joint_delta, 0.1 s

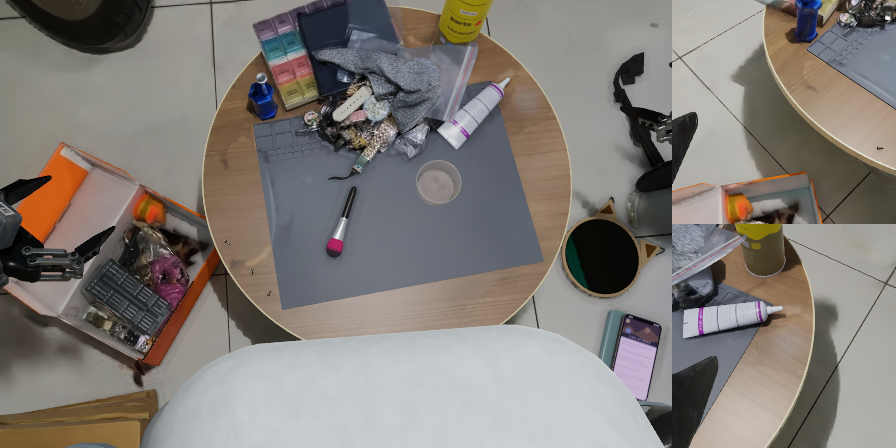R joints -153 21 113 113 61 -27 -40, 402 -400 213, 59 43 -69, 59 -81 1, 89. L joints 147 -41 -102 -131 -55 19 42, 306 302 217, 61 -54 -58, -66 -75 1, 101. Camera 103 15 915, 21 -2 -98, -8 -100 0

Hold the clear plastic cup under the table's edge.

R496493501500487500491499 L499517513492505496490500
